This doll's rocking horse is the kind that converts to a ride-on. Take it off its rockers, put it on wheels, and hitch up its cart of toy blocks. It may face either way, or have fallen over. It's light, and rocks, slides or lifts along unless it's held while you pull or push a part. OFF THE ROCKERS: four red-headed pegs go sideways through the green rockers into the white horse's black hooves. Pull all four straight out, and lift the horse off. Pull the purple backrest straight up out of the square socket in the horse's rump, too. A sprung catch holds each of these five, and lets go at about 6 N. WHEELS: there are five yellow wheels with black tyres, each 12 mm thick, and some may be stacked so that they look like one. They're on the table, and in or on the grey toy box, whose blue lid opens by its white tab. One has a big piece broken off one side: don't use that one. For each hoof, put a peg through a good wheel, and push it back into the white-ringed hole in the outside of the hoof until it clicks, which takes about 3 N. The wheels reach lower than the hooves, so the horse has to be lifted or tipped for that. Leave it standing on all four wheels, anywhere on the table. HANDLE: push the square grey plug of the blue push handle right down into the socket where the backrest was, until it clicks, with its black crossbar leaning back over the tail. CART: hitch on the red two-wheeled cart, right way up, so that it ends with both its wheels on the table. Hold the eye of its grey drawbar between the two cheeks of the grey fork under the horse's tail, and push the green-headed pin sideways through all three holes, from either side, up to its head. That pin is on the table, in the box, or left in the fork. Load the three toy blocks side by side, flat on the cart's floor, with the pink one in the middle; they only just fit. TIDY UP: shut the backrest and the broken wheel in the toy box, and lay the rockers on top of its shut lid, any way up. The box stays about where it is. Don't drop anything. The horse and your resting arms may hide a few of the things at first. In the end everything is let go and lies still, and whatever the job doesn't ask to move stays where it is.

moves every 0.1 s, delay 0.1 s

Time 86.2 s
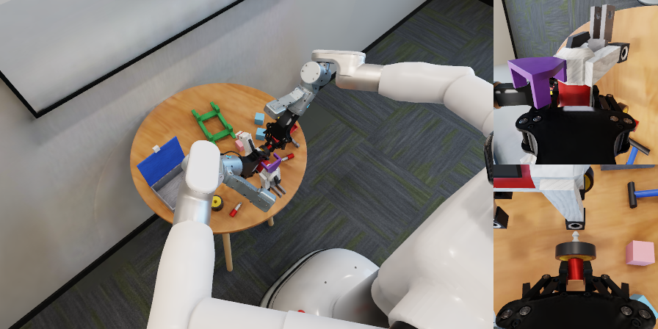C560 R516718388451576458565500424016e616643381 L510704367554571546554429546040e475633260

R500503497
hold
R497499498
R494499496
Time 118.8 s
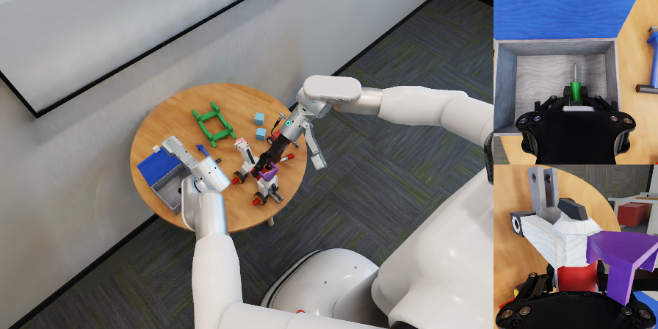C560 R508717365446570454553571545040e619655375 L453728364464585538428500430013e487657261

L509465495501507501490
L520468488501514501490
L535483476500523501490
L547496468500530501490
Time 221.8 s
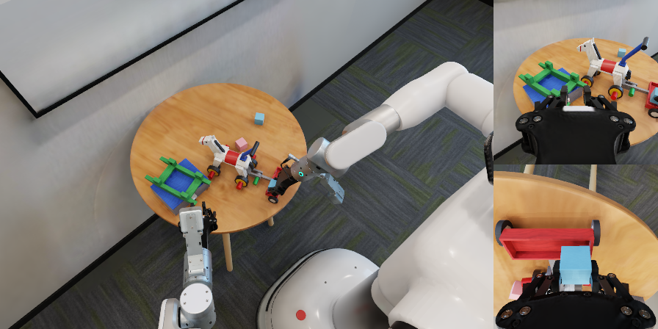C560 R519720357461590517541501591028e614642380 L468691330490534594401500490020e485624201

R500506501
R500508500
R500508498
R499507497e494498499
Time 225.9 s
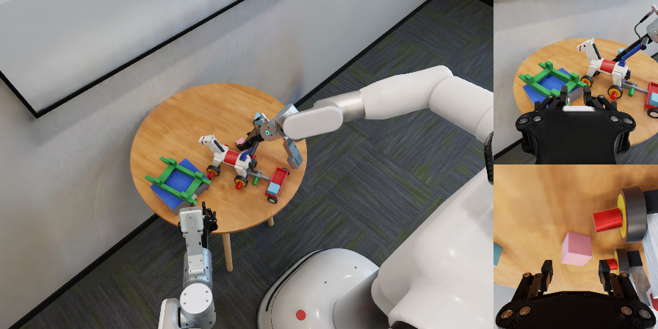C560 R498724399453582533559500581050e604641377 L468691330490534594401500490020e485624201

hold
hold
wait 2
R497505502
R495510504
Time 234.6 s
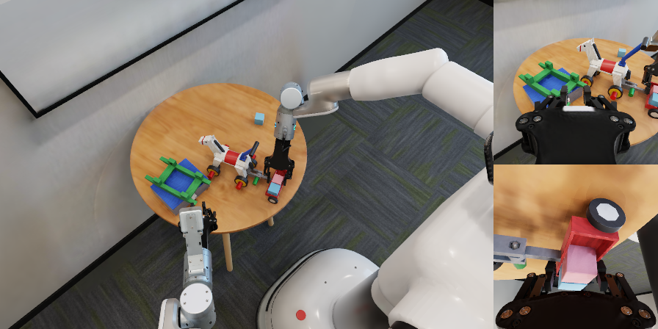C560 R522725362490582443401499517044e593629375 L468691330490534594401500490020e485624201

hold
hold
hold
R501490502
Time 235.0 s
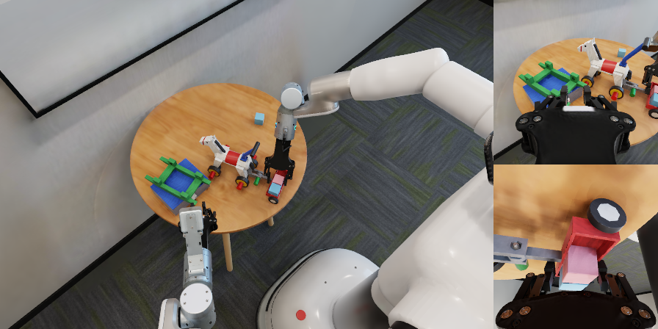C560 R522725362490581443401499517045e593628376 L468691330490534594401500490020e485624201

R501479504
R498476516500508500500
R495478524500515500500
R494490537500525501500
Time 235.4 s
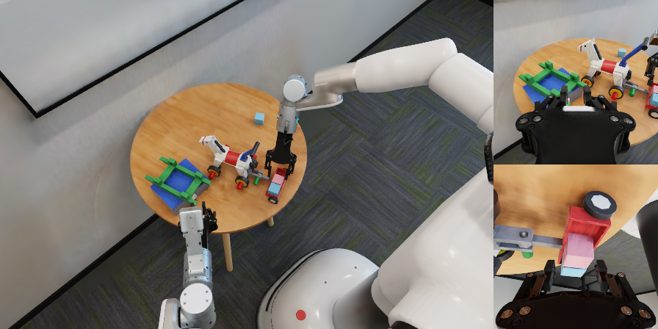C560 R522718366486582444403501525045e597624378 L468691330490534594401500490020e485624201

R491499544500532501500
R494505548499534500500
R493505547499535500500
R494506547499536500500
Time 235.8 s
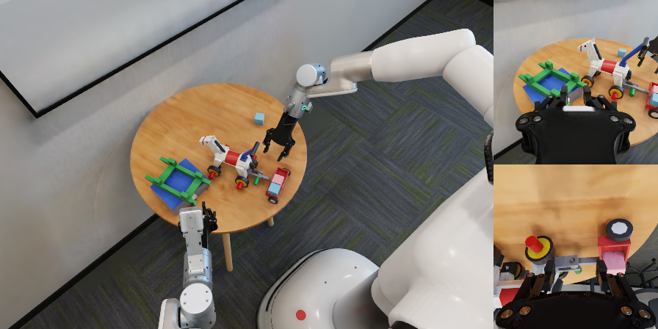C560 R519718385462582457424500565045e606622383 L468691330490534594401500490020e485624201

R494506547499535501500
R494506547499535501500
R493506546499535500500
R493506543499533500500
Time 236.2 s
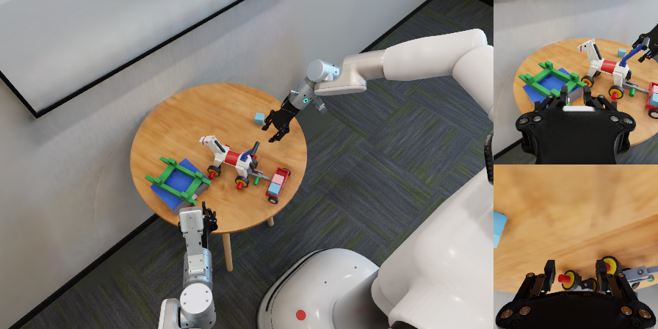C560 R517721406446582482468499595045e613624385 L468691330490534594401500490020e485624201

R493505542499532501500
R495504532499524501500
R496503522499517500500
R496503518499514500500
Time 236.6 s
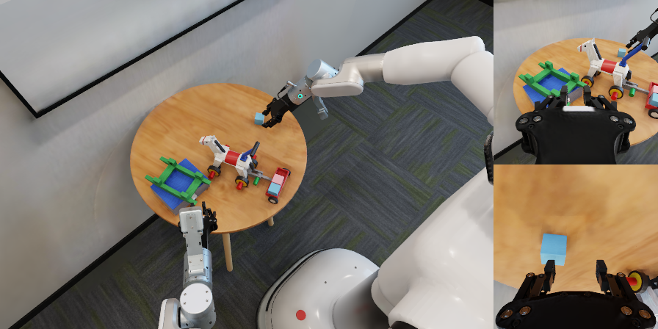C560 R515723422443582505508500600045e614628384 L468691330490534594401500490020e485624201

R495502517499514501500
R497501510500508501500
R497500501
hold
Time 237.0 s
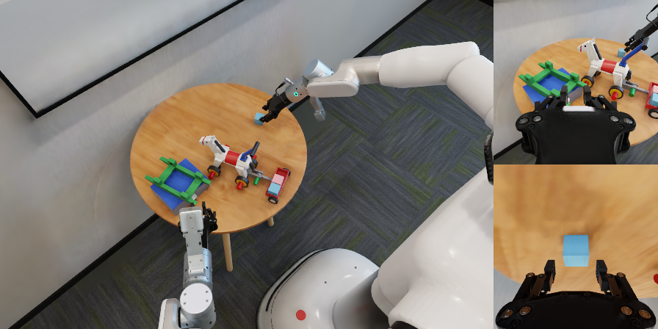C560 R514724427444582513523500597045e612630383 L468691330490534594401500490020e485624201

hold
hold
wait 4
R497505501
R494510501
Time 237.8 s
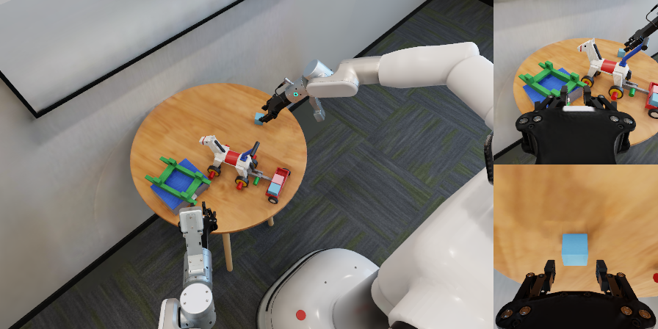C560 R514724427444582513523500597045e611631383 L468691330490534594401500490020e485624201

R492513499
R492513500
R494511500
R497510500
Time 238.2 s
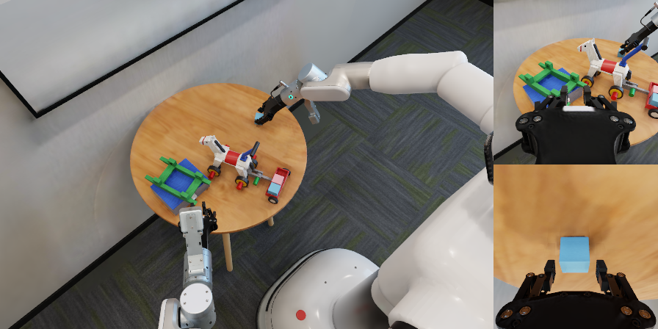C560 R510728428443581513523500597045e607634381 L468691330490534594401500490020e485624201

R499506500499500499460
R501503500499500499460
R501501500500500500468
R501501499500499500473
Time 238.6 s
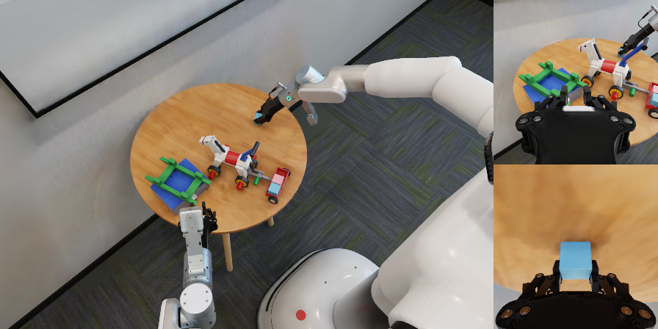C560 R509730428444582513523501597028e604636379 L468691330490534594401500490020e485624201

R501501499500499499473
R502501500500500499473
R501492500
R501482499
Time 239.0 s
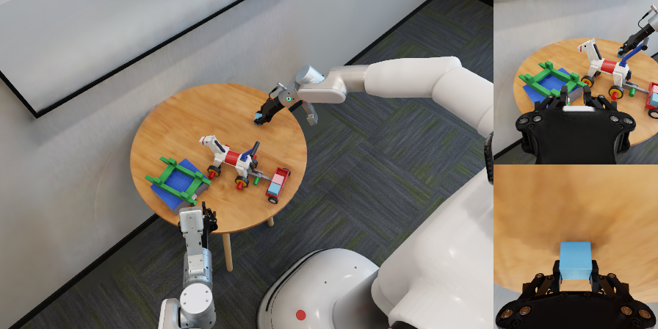C560 R509730428444582513523501597028e605635380 L468691330490534594401500490020e485624201

R504478486500490501490
R507480472500480501490
R514488460500472500490
R516490452500467500490
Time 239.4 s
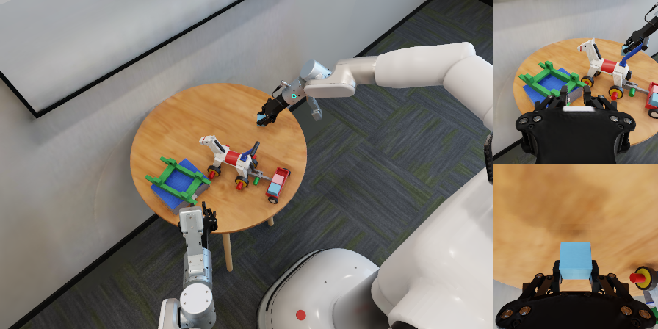C560 R511723419442581501503501600028e610629383 L468691330490534594401500490020e485624201

R518491449500466499490
R517490450501466499490
R517490450501466500490
R517490449500466500490
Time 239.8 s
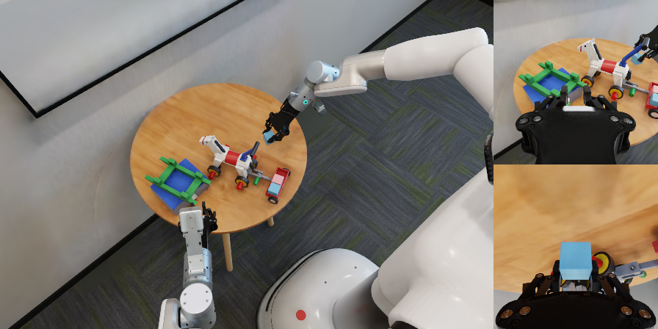C560 R517719397448581473454500589028e613623385 L468691330490534594401500490020e485624201

R516491452500468499490
R514492454500469500490
R511494464500476500490
R509496474501483499490
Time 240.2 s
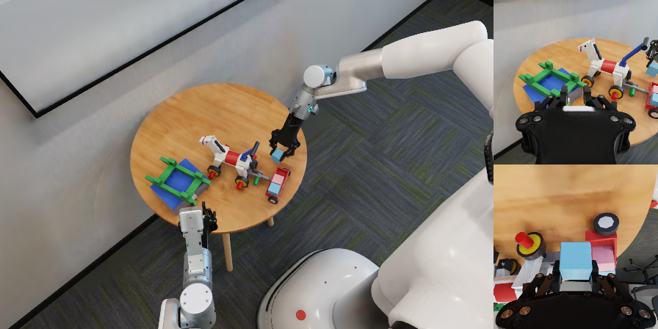C560 R523716378465581453420500560028e610619384 L468691330490534594401500490020e485624201

R508496479501486499490
R507496480500486500490
R504498489500492500490
R502500497
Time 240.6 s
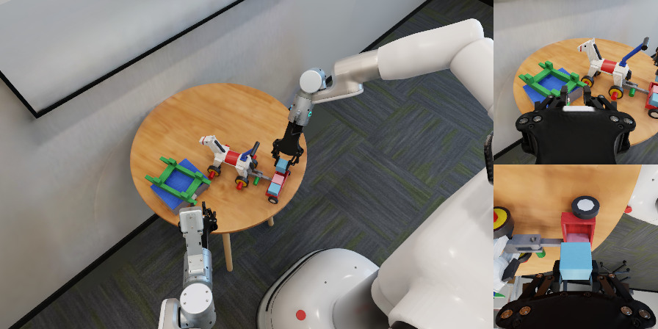C560 R525714369475581447410500543028e608618383 L468691330490534594401500490020e485624201

R502500501
R502500501
R502500501
R502500501
R502500501
R502501500
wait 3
